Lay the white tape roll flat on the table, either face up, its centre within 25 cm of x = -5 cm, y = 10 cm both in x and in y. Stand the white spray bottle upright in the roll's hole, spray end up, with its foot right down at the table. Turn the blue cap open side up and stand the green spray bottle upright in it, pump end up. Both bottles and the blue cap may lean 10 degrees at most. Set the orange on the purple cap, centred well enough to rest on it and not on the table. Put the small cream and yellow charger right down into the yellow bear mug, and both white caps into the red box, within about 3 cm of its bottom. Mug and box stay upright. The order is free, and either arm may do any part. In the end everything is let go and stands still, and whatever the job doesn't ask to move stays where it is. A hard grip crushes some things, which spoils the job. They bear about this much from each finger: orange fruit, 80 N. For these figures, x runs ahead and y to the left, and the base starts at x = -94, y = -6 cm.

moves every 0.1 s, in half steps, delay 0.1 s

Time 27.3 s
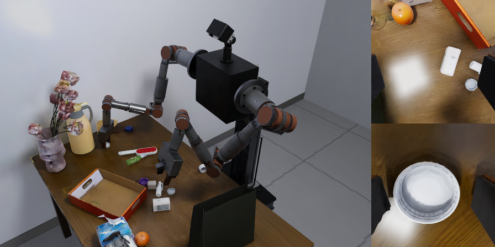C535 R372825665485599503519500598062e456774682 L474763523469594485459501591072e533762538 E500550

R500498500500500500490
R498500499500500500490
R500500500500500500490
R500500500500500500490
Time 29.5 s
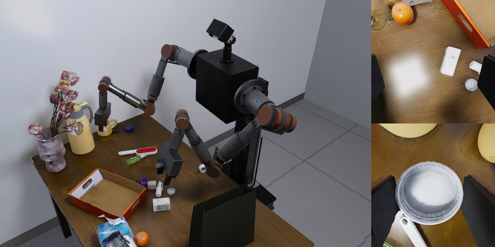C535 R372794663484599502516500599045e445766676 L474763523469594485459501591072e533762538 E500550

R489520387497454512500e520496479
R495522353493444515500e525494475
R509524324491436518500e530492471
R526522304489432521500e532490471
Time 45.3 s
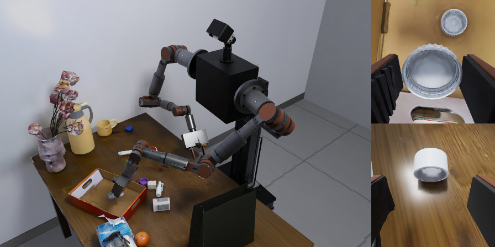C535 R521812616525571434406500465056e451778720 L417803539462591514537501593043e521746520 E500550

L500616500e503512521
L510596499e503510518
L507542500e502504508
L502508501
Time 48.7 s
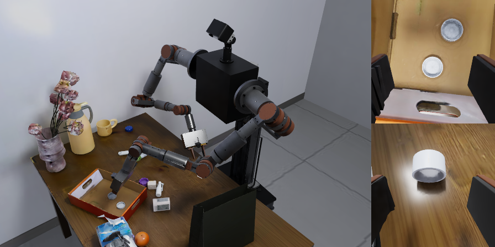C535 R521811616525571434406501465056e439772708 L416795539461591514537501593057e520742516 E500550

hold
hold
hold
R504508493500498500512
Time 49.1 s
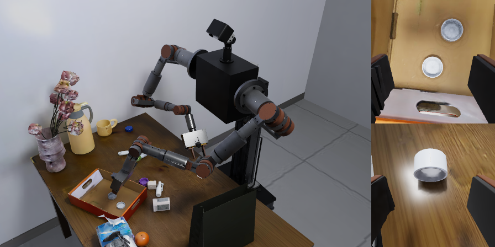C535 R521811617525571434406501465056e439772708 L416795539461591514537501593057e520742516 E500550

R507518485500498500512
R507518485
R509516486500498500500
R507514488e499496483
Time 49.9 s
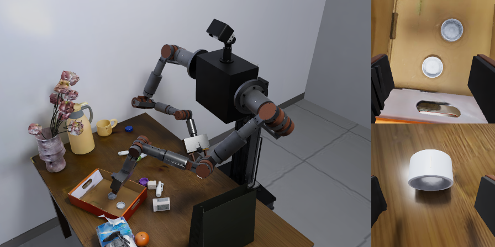C535 R523817611526571435407500464068e440772704 L416795539461591514537501593057e520742516 E500550

R503510492
R504508493
R503508495
R501508494
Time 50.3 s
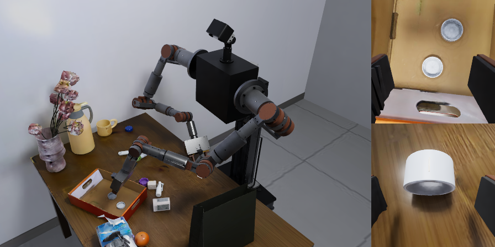C535 R523819610526571435407500464068e441772703 L416795539461591514537501593057e520742516 E500550

R501506494
R502506497
R502506497
R502504497
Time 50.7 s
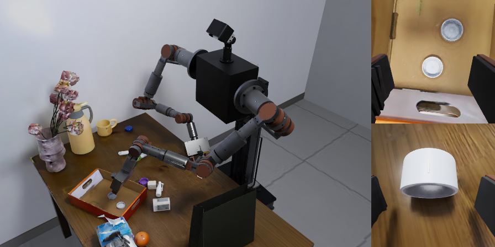C535 R524821609526571435407500464068e442772702 L416795539461591514537501593057e520742516 E500550

R502504497
R501504498
R501502498
R502502497
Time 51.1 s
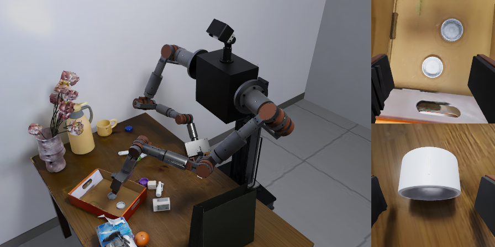C535 R524822608526571435407500464068e442772702 L416795539461591514537501593057e520742516 E500550

R502504497
R501504498
R501504498
R501504498
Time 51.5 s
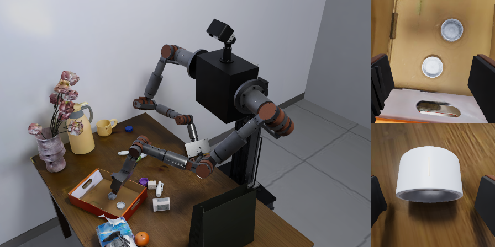C535 R524822607526571435407500464068e443772702 L416795539461591514537501593057e520742516 E500550

R501502498
R502502497
R502504497
hold
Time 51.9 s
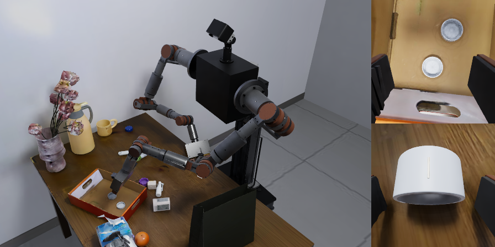C535 R524823607526571435407500464068e443773701 L416795539461591514537501593057e520742516 E500550

hold
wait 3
R500500500500500500495
R500500500500500500495
R500500500500500500490
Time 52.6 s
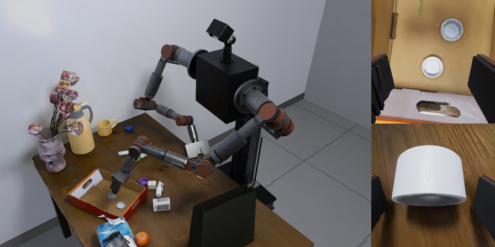C535 R525823607526571435407500464064e443773701 L416795539461591514537501593057e520742516 E500550

R500500500500500500490
R500500500500500500490
R500500500500500500490
R500500500500500500490
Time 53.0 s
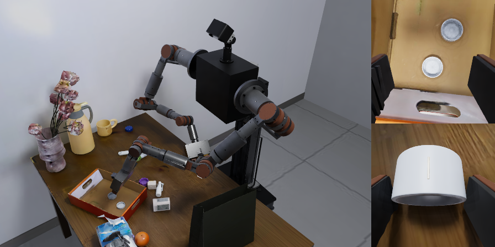C535 R525823607526571435407500464049e443773701 L416795539461591514537501593057e520742516 E500550

R500500500500500500490
R502498501500500500490
R500498500500500500495
R500500500498500499495
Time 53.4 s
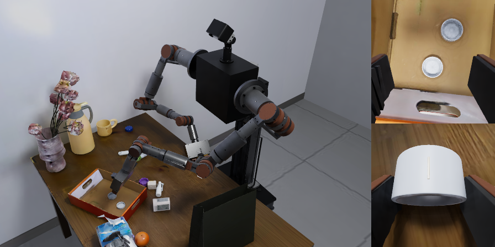C535 R525823607526571435407500464045e443773701 L416795539461591514537501593057e520742516 E500550

R500478500500500500495
R500454500501500498505
R501446498
R499448497
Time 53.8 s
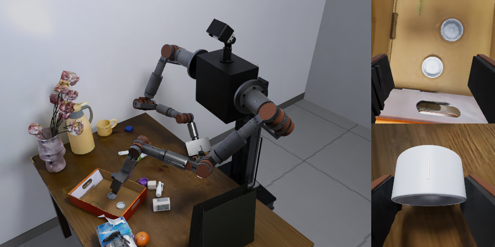C535 R525818608526572435407501463045e443772700 L416795539461591514537501593057e520742516 E500550

R499470497
R499490497
hold
hold
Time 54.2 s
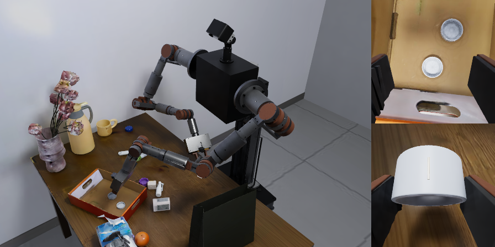C535 R525812607527571435407501463045e442771698 L416795539461591514537501593057e520742516 E500550

R498500499501504498500e504502500
R493502493508514491500e511506502
R486504484514526481500e519510503
R481506478523540472500e529514506
R476508478529550461500e538518507
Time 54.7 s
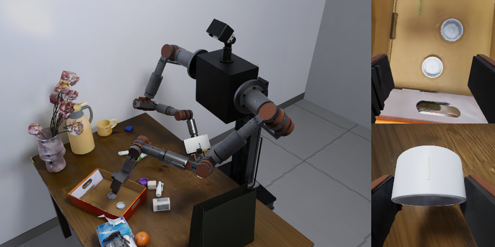C535 R522813605524574437403513478045e445772698 L416795539461591514537501593057e520742516 E500550

R474510481533558455500e541520509
R472514487541564450500e549520509
R473516490544570445500e553522510
R474516496545574443500e554520512
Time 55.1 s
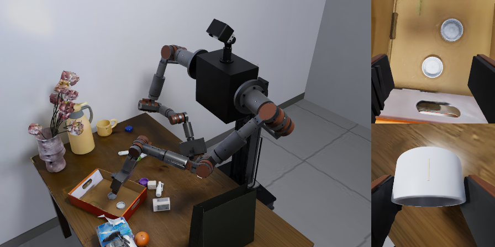C535 R516816601525582448416545530045e454777700 L416795539461591514537501593057e520742516 E500550

R478514505547574440500e555518513
R481512512548572438500e555516513
R483512515550568439500e554514512
R486508519549566441500e550512510
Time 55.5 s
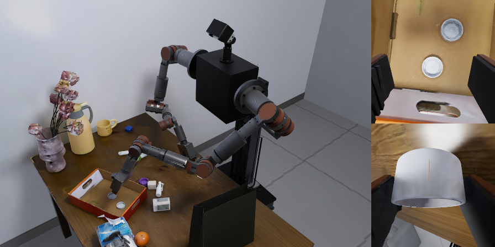C535 R512819603539584462473550582045e466781703 L416795539461591514537501593057e520742516 E500550

R486502519546560446500e546510510
R488502519542552451500e542508508
R491500518537544457500e537506509
R492498516528536466500e528504508
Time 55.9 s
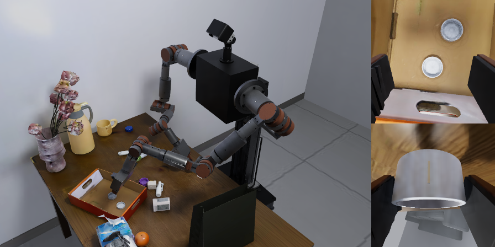C535 R509819607557576469527519594045e475783704 L416795539461591514537501593057e520742516 E500550

R494498513522526476500e521502508
R497500508514514485500e512502503
R499500502504506493500e504500500
hold
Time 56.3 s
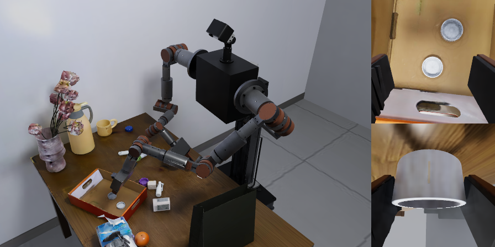C535 R508819609563571469544500590045e479783705 L416795539461591514537501593057e520742516 E500550

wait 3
R501504503
R501508503
R500508500
R500506500
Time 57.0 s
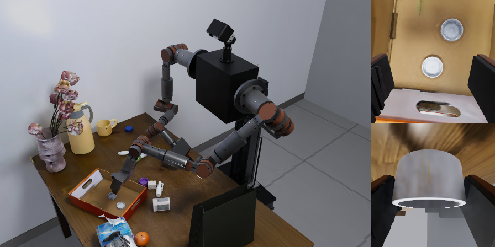C535 R508820609564570469544500590045e479783706 L416795539461591514537501593057e520742516 E500550

R500506500
R500504500
R500504500
R500504500
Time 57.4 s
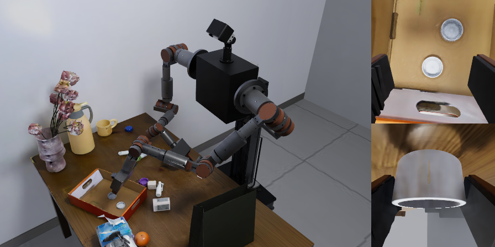C535 R508821609564570469544499590045e479783706 L416795539461591514537501593057e520742516 E500550

R500504500
R500504500
R499506502
R499506502
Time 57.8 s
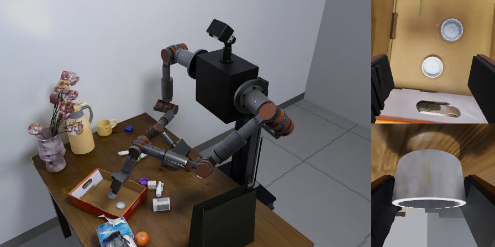C535 R508822609564570469544500590045e479783706 L416795539461591514537501593057e520742516 E500550

R502504501
R500504500
R500504500
R500504500
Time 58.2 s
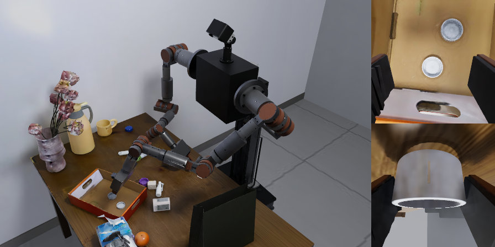C535 R508823609564570469544499590045e479783706 L416795539461591514537501593057e520742516 E500550

hold
hold
hold
hold
R500500500500500500515
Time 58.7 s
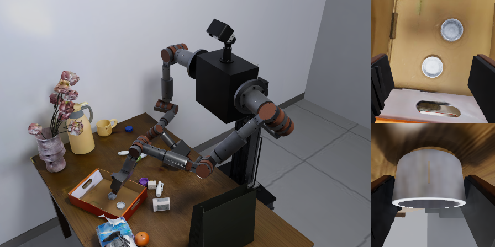C535 R508823609564570469544499590045e479783706 L416795539461591514537501593057e520742516 E500550

R500500500500500500515
R500498500500500500505
hold
hold
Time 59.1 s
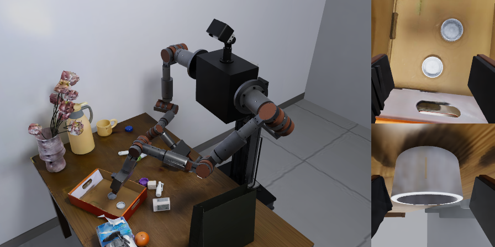C535 R508823609564570469544499590060e479783706 L416795539461591514537501593057e520742516 E500550

hold
R500462500
R500426500
R498414499
R499414497
R499452497
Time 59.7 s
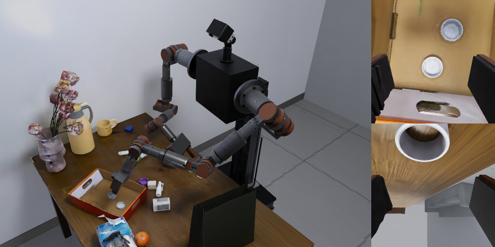C535 R509809610564571470544498590060e478783704 L416795539461591514537501593057e520742516 E500550

R499488497
hold
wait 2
R495504492500498504500e495498490
R481518474501494513500e487490468
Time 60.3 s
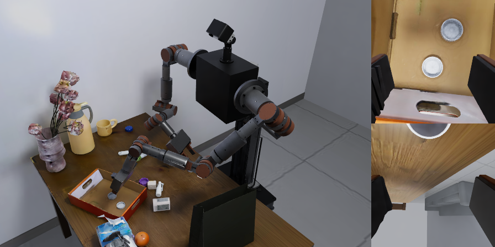C535 R508805609564570469544500590060e477782700 L416795539461591514537501593057e520742516 E500550

R463532451504490524500e476482440
R446538431503486533500e468470416
R431538422504480543500e464456400
R417532418508476552500e461442388
